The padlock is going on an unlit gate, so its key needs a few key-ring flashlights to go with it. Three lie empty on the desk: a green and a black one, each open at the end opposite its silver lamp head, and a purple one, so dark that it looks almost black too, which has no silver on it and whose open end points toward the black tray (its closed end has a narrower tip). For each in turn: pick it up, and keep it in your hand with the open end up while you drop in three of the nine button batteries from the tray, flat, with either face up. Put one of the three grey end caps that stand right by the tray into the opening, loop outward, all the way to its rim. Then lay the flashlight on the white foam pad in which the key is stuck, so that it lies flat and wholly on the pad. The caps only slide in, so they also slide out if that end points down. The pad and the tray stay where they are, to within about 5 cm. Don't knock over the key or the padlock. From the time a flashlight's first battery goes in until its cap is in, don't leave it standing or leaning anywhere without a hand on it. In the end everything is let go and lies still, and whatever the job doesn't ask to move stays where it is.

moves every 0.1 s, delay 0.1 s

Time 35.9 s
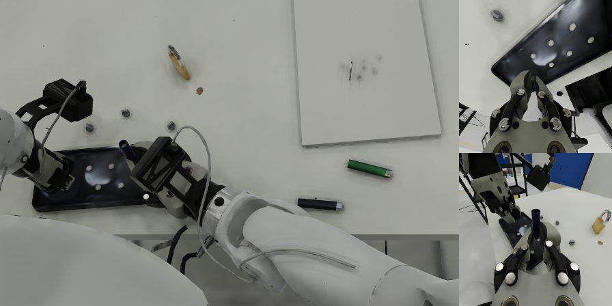C561 R428700356418500558558501582012e531657276 L403711352509599514582501442007e335615307

L517449505
L526447506
L540453508e516498519
L548462508e525502526
L546479506
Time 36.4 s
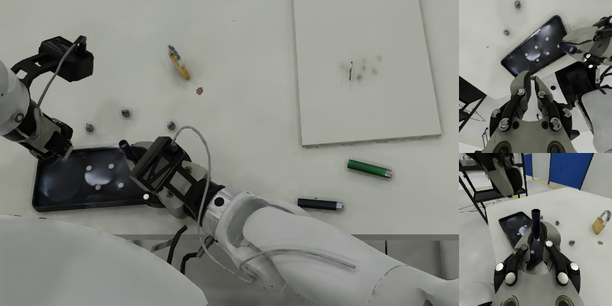C561 R428700356418500558558501582012e531657276 L413689354508599514582501443007e337610311

L534492505
L524499503
L518500502
L515500502
L509500501
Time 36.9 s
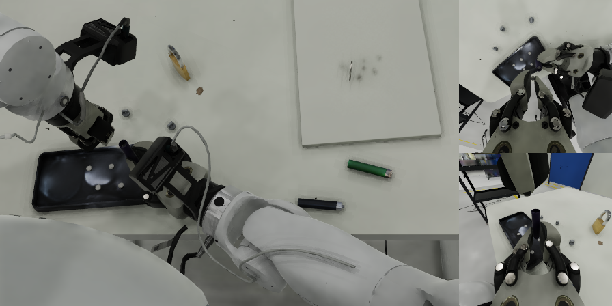C561 R428700356418500558558501582012e531657276 L427686355510599514582500442007e347612319

L506502501e505495505
L504505501e504495505
L503506501
L504506500
L504506500
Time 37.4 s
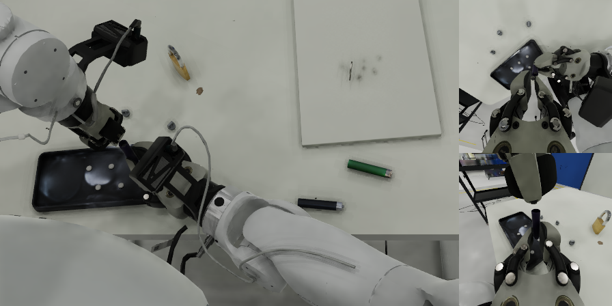C561 R428700356418500558558501582012e531657276 L430688355510598515582501442007e349611321

L504506500
L503503500
hold
hold
hold
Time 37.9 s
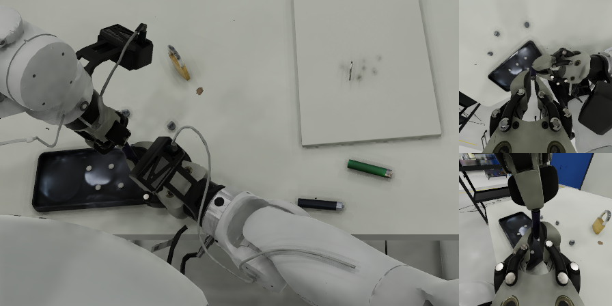C561 R428700356418500558558501582012e531657276 L431690355510599514582500442007e351612321

hold
L500500500500500500514
L500500500500500500513
L500500500500500500510
hold
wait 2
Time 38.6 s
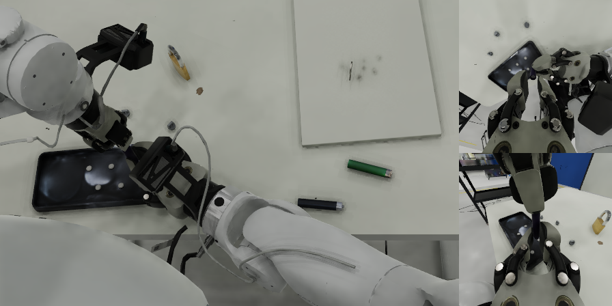C561 R428700356418500558558501582012e531657276 L431690355509599514582500442018e351612321

hold
L500496500
L500492500
L495492505499494500500
L490496510498489500500
L484502515497485501500
L481506516496482501500
L478510518495482501510
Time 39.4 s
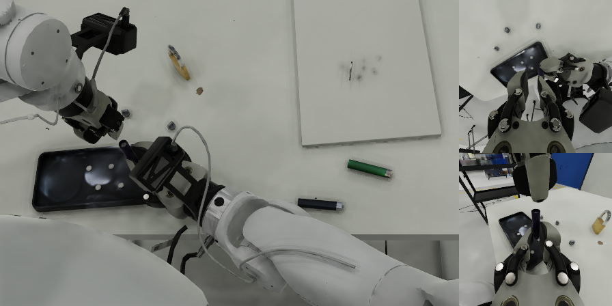C561 R428700356418500558558501582012e531657276 L426688360506599513590500457018e350612321

L477513519495482500510
L476515520496482500506
L476517521496482501500
L477519520495482501500
L480520518496483500500
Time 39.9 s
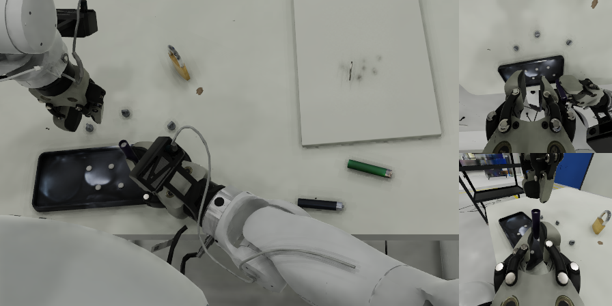C561 R428700356418500558558501582012e531657276 L415696370501600506599499487028e351615320

L488513511498489500500
L491512508497490500500
L493513508497489500500
L491514508498489500500
L495509504498494500500
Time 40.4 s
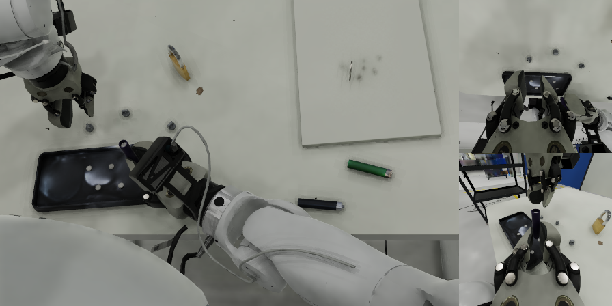C561 R428700356418500558558501582012e531657276 L408703376500600502600500509028e354619321

L497508503499496500500
L499508502
L499508501499498500500
L499507501
L500507501499498499500
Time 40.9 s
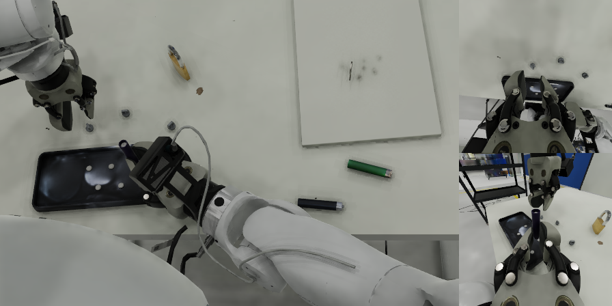C561 R428700356418500558558501582012e531657276 L407707378499600501599501514028e356621321

L499507501
L499507501499498499500
L500504501
hold
hold
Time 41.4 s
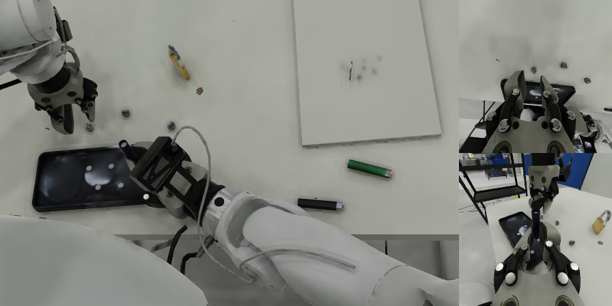C561 R428700356418500558558501582012e531657276 L406710378499600499599501517028e357623320

hold
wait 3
L500505500501501500482
L500510501501501501482
L500513499500500501488
L500512499
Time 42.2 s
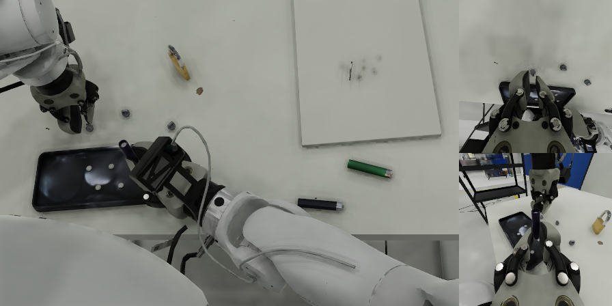C561 R428700356418500558558501582012e531657276 L406712379499600500599500517010e358624320

L499508499
L499504500
hold
hold
L500500500500501500492
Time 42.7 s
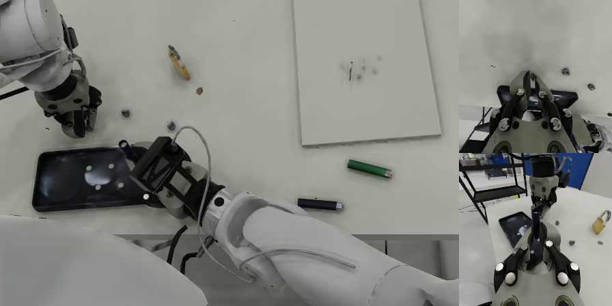C561 R428700356418500558558501582012e531657276 L406715378499600500599501517009e359625320

L500500500500501500492
hold
hold
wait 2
L500494500
L500488500
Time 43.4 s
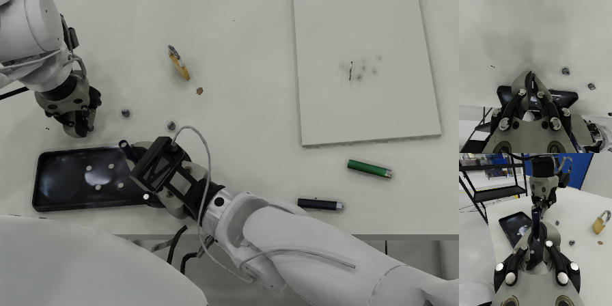C561 R428700356418500558558501582012e531657276 L406715378499600500599501516002e359625320

L500481501
L499478501
L501469499501501500499
L503461497502502500499
L507461495506509499499
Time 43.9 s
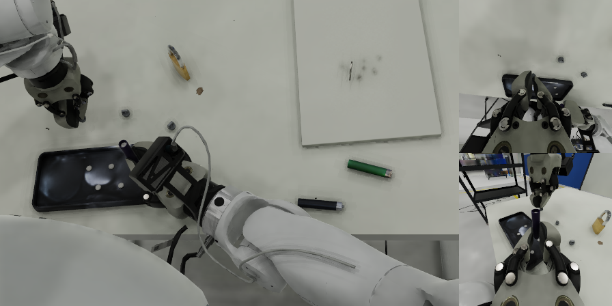C561 R428700356418500558558501582012e531657276 L407704377499600500599501515002e355620320

L509465493509516498499
L512471487509518498499
L514474485510517498499
L516478482510518498499
L517482481510518498499
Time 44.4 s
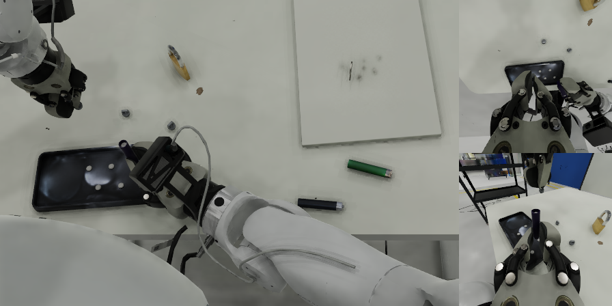C561 R428700356418500558558501582012e531657276 L413689372505599514599497488002e346613317

L518486480510517498499
L519489479509517498499
L518493479509518498499
L516496480509517498499
L509498486505510499499
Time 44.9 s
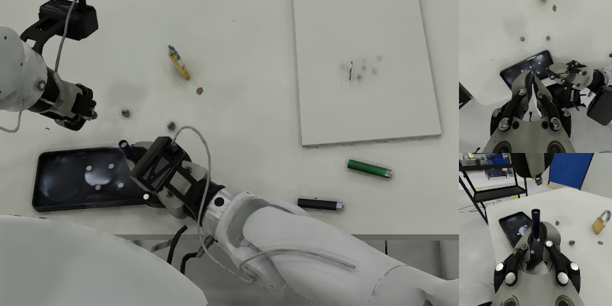C561 R428700356418500558558501582012e531657276 L422682362515595529591498458002e340612313

L508501488504509499499e496506493
L509501491506510499499e496507493
L510502488505510499499
L505501493502506499499
L503504494
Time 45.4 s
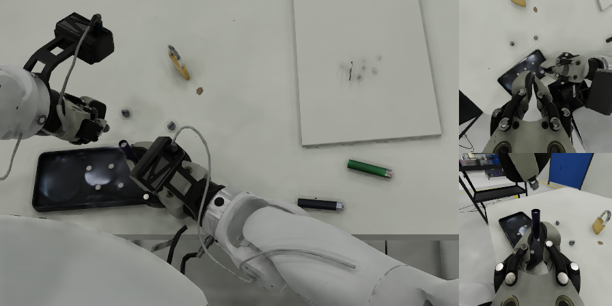C561 R428700356418500558558501582012e531657276 L426682357522592534582501443002e338613311

L503505496
L504506495
L505505495
L504506495
L504505495
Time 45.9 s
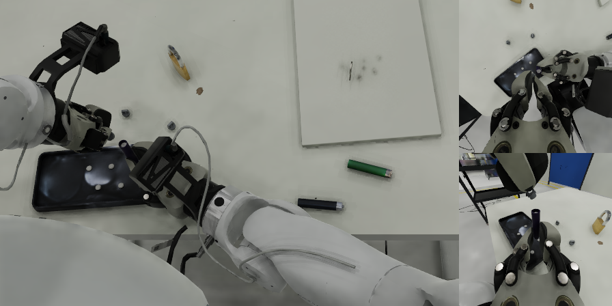C561 R428700356418500558558501582012e531657276 L427685355523592533582501442002e338614310

L503503497
L502501498
hold
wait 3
L503501500
L506502500
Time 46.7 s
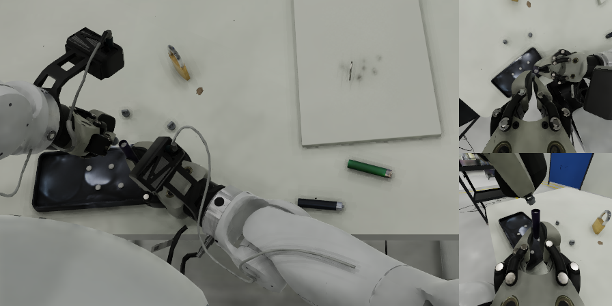C561 R428700356418500558558501582012e531657276 L428686354523592533582501442002e339615311

L506504500
L504504501
L501504501
L501503501
L500503500
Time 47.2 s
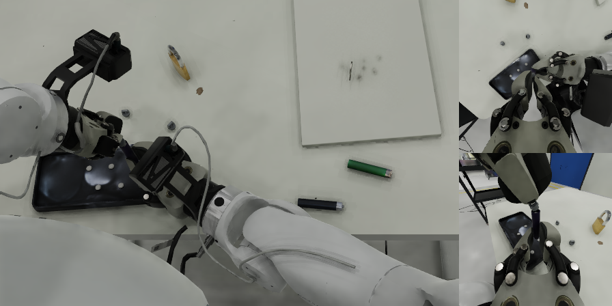C561 R428700356418500558558501582012e531657276 L430687354523591533581501442002e340616312

L500502500
L499502499
L498502499
L498502498
L499502498e499505496
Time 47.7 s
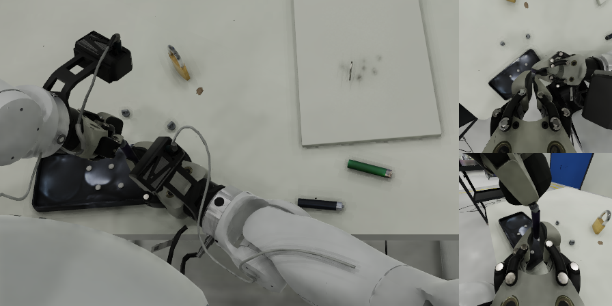C561 R428700356418500558558501582012e531657276 L430688354523591534582501442002e341616312

L499502498497500502499e503505501
L500502498494500504499
L501502500489500507499
R501499502 L501501501486500509499
R501499502 L502501502484500510499
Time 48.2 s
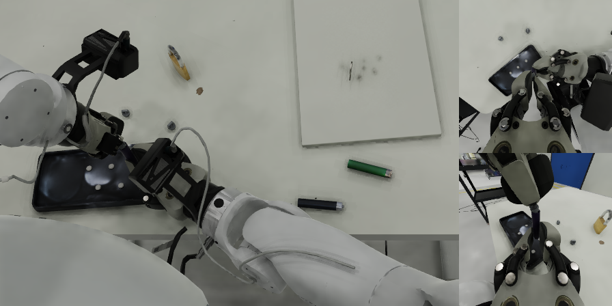C561 R428700355418500557557501582012e531657276 L430688354516596524582501442002e345617315

R501499502 L502501502484500511499
R501499502 L502502502484500511499
L502502503484500511499
L502501502490499506499e522487515
L501500501497499502499e508489507
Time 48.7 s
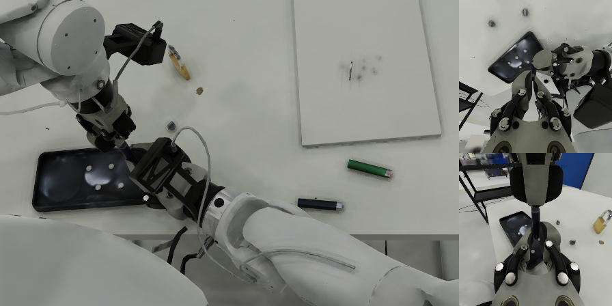C561 R429700356418500557557501582012e531657276 L431689355498600498582501442002e359614325

hold
hold
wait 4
L500501499500500500517
L500501499500500500517
L501500500500500500513
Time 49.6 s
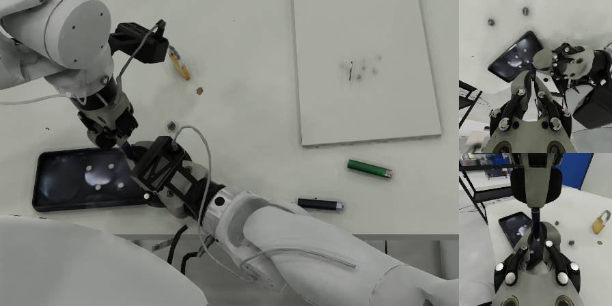C561 R429700356418500558558501582012e531657276 L431689355496600497582501442010e361611327

hold
hold
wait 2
L500493501
L500487501
L490495498503501497500
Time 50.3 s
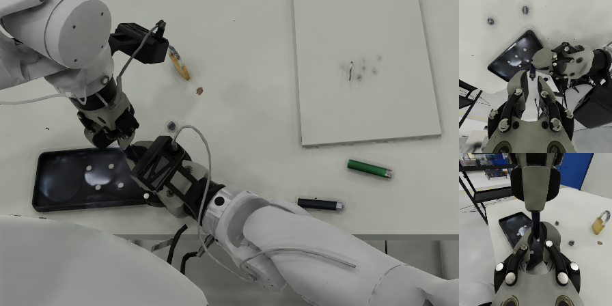C561 R429700356418500558558501582012e531657276 L431688355496600497582501443018e360611326

L478507495506501496500e470490487
L471520492506500496500e466494482
L471525492506500497500
L473525493505499497500
R503497501497501495490 L478528491504500497500
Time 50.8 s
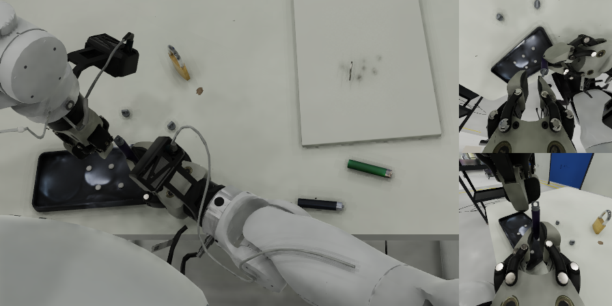C561 R428700356418500557557501582012e532657276 L421694354504600507582501442019e348610320

R505496501493502490490 L481531492505500497500
R506492502494501491490 L483529491504500497500
R514491504492501490490 L488529492
R522492506490502487490 L492530495501500499500
R530490510490502486490 L495520497
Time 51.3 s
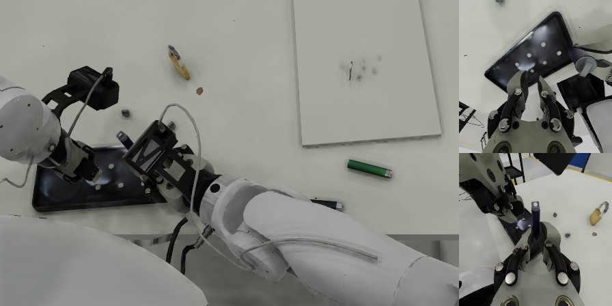C561 R432700356422522558560503580012e539653276 L414707352509598515582501443019e341614313

R534491511490501486490 L498508497
R537492513491502486490
R537493512492502487490
R529494510494501491490
R530495510494501491490
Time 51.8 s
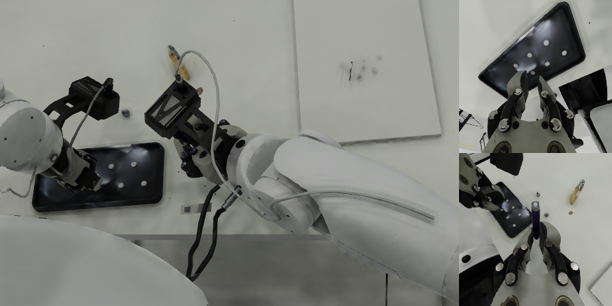C561 R449698360432550553563504578012e551644277 L413711351509599514582501443019e341616312

R534498510493501490490e510489501
R533497511494501490490e509490501
R533498511493502491490
R535498511493502490490
R536499513493502490490
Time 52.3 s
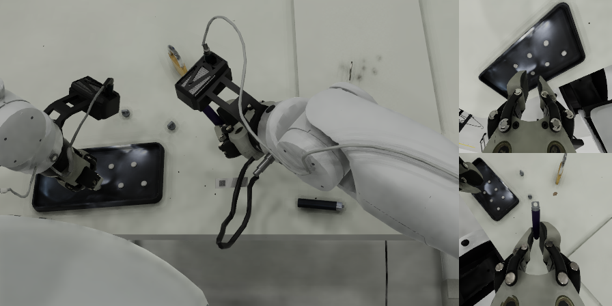C561 R465698363442567546565504576012e555638279 L413711351509598515582501443019e341616312

R536501513493501490490
R537502512493501489490
R535501512494502490490
R535502512493502489490
R537505512491502488490
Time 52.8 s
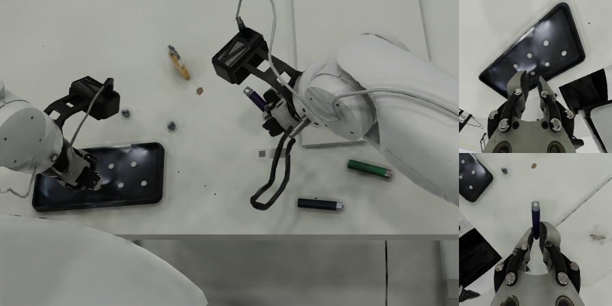C561 R482700367456582536567503574012e557633283 L413711351509598515582501443019e341616312

R529504510493502490490
R527507509492502489490e491499512
R530511508490501487490e486499516
R520505509494501492490
R516506508494502492490
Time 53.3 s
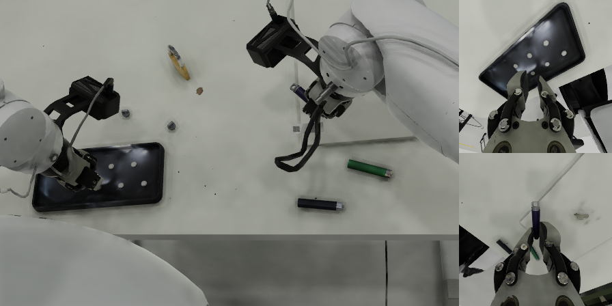C561 R498704370474594523570502572011e553631289 L413711351509598515582501443019e341616312

R518512504491501489490
R513510504493501491490
R507510503496501494490
R506512502497500495490
R506513501497500496490
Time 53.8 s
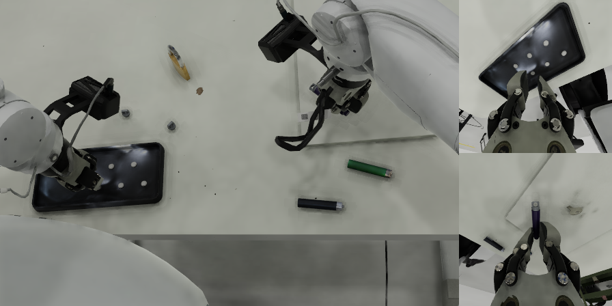C561 R504708372487598513571500570012e548630296 L413711351509598515582501443019e341616312

R504508500498500497490
R502507499495500495490
R501507499493500492490e481492517
R499507501492500492490e477491520
R502505502495500494490
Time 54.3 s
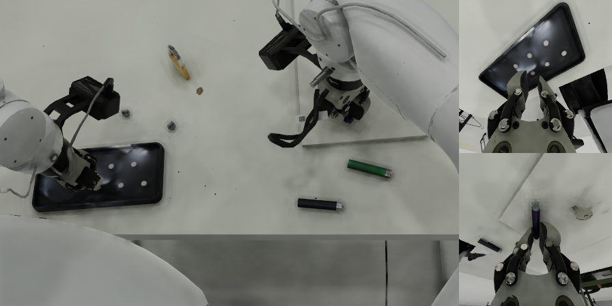C561 R506713372495600504572501570012e542629300 L413711351509598515582501443019e341616312

R501504501498500496490
R501504499
R501505500
R501504499
R501503499e500495503
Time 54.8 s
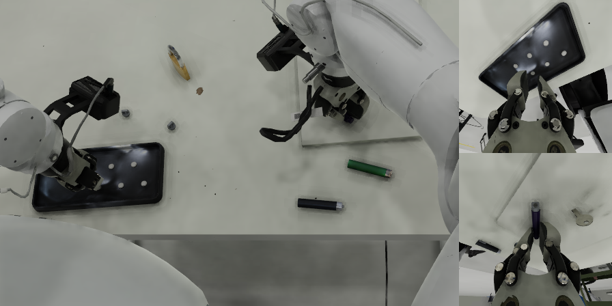C561 R506715372500600501572500570012e537628303 L413711351509598515582501443019e341616312

R501502498e500495502
R503501499
R503501499
R502501500
hold
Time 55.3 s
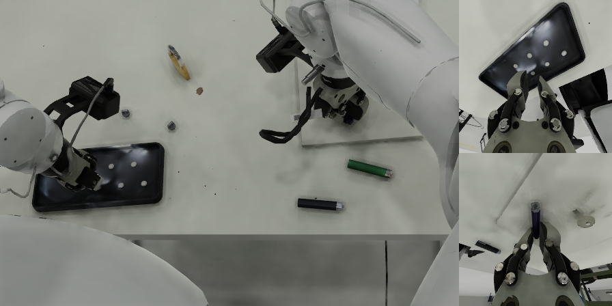C561 R506715372500600501572500570012e538627304 L413711351509598515582501443019e341616312

hold
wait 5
R500497500505500506490
R499493500511500512490
R501490500514500515490
R500489500514500516490
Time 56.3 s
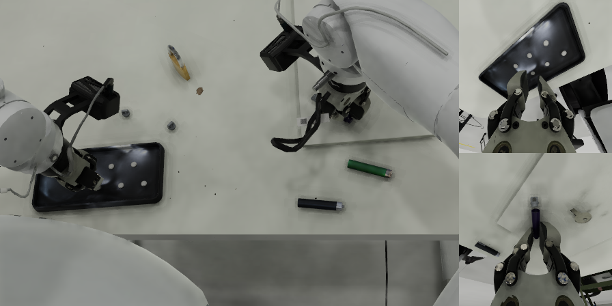C561 R505714373490599511572500570012e545627299 L413711351509598515582501443019e341616312

R499485499513500515490
R498482497513499515490
R494481496514498515490
R493483494513499515490
R489484492512499515490
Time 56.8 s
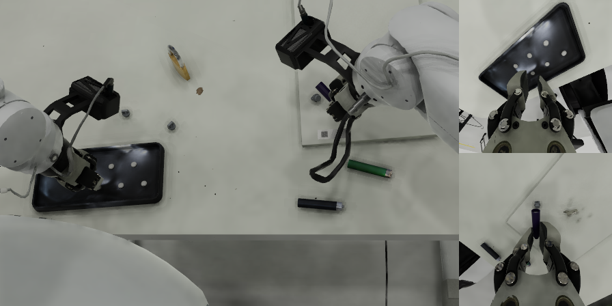C561 R503706373465587534570500571012e560627284 L413711351509598515582501443019e341616312

R488485491513499515490
R486487489513498515490
R486489488512499515490
R485490488512499515490
R485490488513499515490
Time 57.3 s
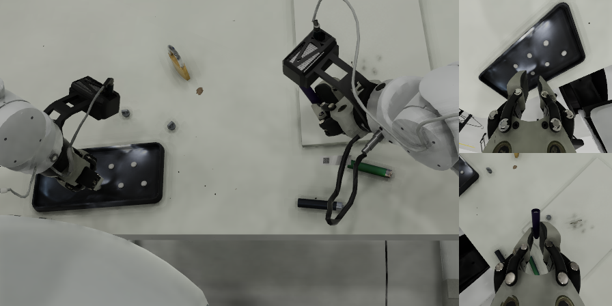C561 R496699369444564552568501573012e566628272 L413711351509598515582501443019e341616312

R485492487512499515490
R486494488511499514490
R492497493507499509490
R493499494507500508490
R490495495509499510490
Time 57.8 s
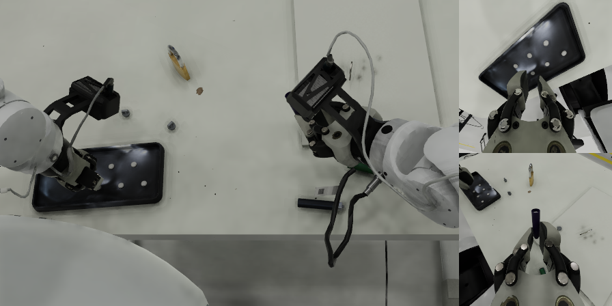C561 R490696365432540561567501574012e567631266 L413711351509598515582501443019e341616312

R490498493507499510490
R492499495507499509490e492514494
R492498496507499509490e491516495
R493497497508500510490
R496497498505500507490
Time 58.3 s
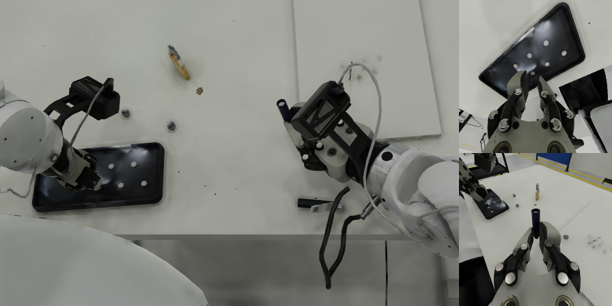C561 R486695362425519564565500576012e563637264 L413711351509598515582501443019e341616312

R496499498507500509490
R495497499511499513490
R496501499506500509490
R498502500501500503490
R499497501
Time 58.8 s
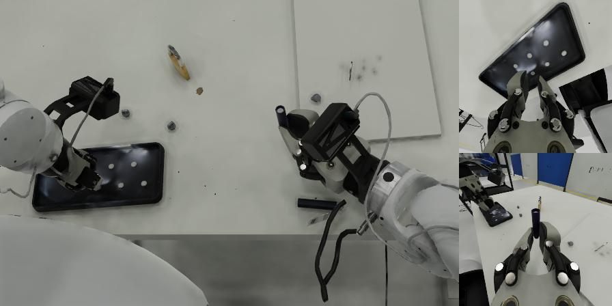C561 R484695361424501565565500576012e558643265 L413711351509598515582501443019e341616312

R499497501
R499496501
R499496501
R499497501
R499497501
R500498501
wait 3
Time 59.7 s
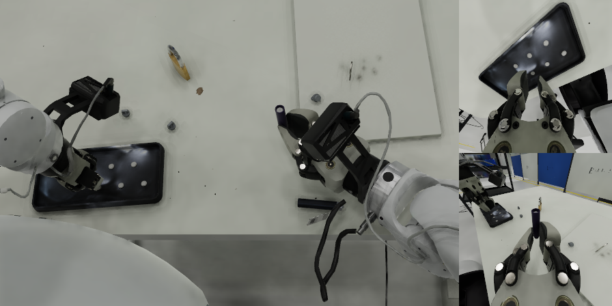C561 R484694361423500564564500577012e558643265 L413711351509598515582501443019e342615313

hold
R491503495500499500490 L505487505499501501500
R483507490500498500490 L510475509498502502500
R477510486500496500490 L520474520498502501510
R476511484500496500490 L525481525498503502510
R479511487499497500490 L526486525498503502506
R483510488499497500490 L527491525497503502500
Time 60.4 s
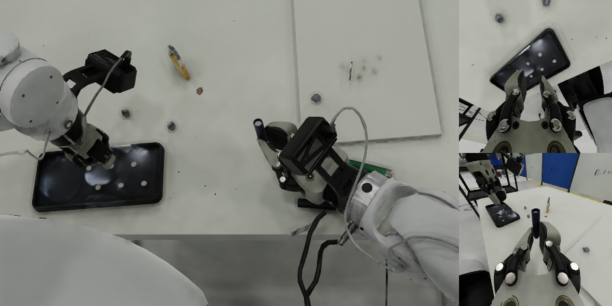C561 R475696357421499561561499579012e555646266 L420703358506599510579501439027e349613319

R485509489 L527496527497502502500
R487508490499498500490 L527498526498502502500
R491506493 L526503523497502502500
R497504497 L523506520497502502500
R500503498 L519507517498502502500
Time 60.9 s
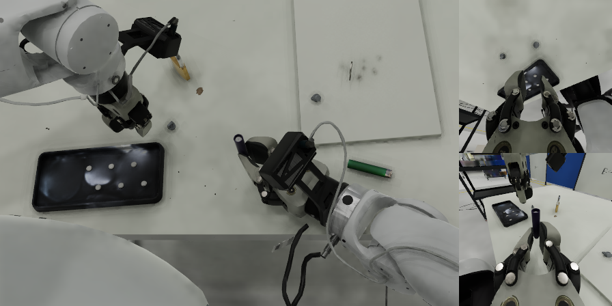C561 R469699354419499558558500581012e553648266 L433703369502600504576501436028e366614327

R500503498 L515506513498501502500
R500502498 L509504508
R500502498 L506506505
R500502498 L504508503499501500500
R500502499 L504509502
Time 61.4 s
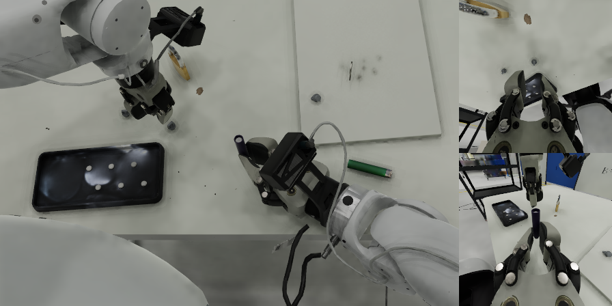C561 R469699353419500558558500581012e553648266 L439705374500600502575501434028e377616330

L503508502499500501500
L502507502
L503507501
L502507501
L502505501499501500500e508498502
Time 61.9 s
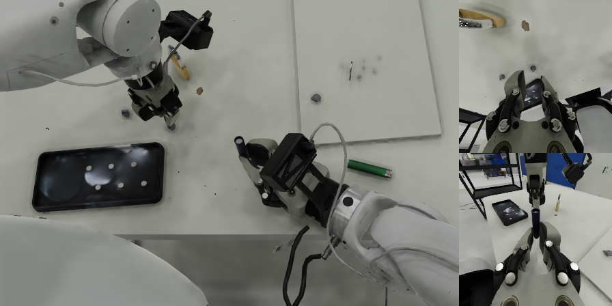C561 R469700353419500558558500581012e553648266 L440709375500600501575501434028e382617329

L501503501e506496502
hold
hold
hold
hold
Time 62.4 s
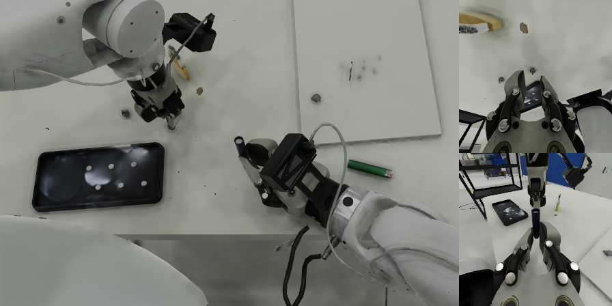C561 R469700353419500558558500581012e553648266 L441710375499600501574501433028e384617330

L499505500500499500481
L499510500500498500481
L499512499499499501489
L499512499
L500508499
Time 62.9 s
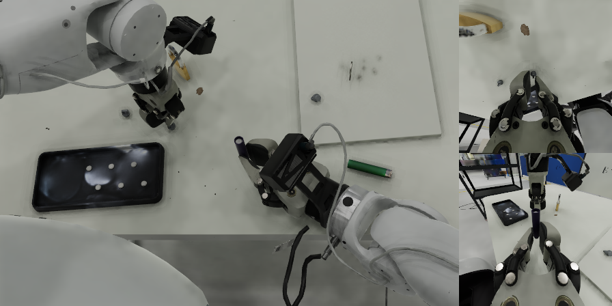C561 R469700353419500558558500581012e553648266 L441713376499600500575501434008e385618329

L499505499
L500502499
hold
L500501500501500500492
L500501500501500500492
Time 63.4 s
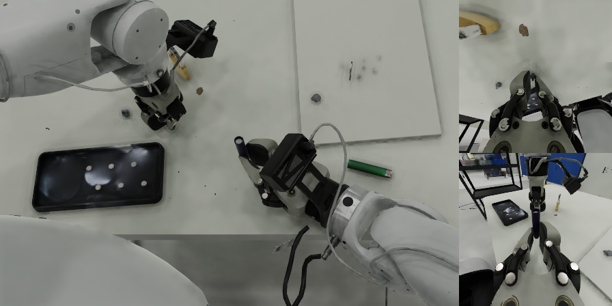C561 R469700353419500558558500581012e553648266 L441715376499600500575501434006e386619329

hold
L498501500
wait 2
L499495500
L499489500
L501481500
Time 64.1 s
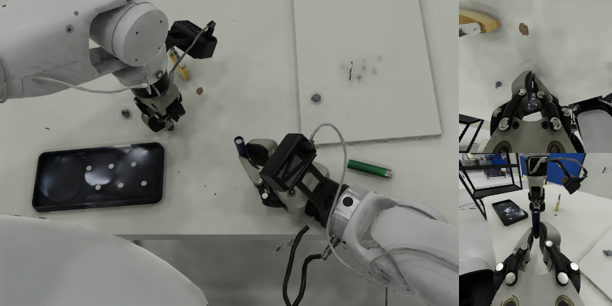C561 R469700353419500558558500581012e553648266 L440714375499600501575502434002e385618329

L502476501
L505467500
L507459499
L516454493506499495499
L522452487510498491499
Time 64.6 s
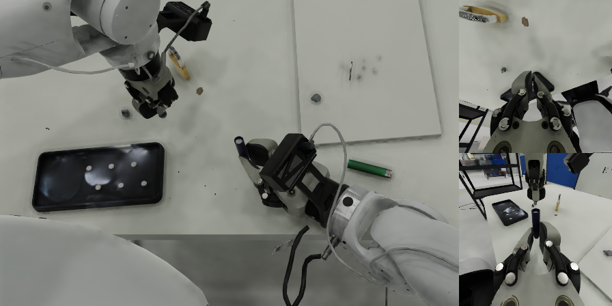C561 R469700353419500558558500581012e553648266 L441700374499600502576502435002e380612331

L529458478511498490499
L534464476512498491499
L535476474511499492499
L532484475509499492499
L528489477508499493499
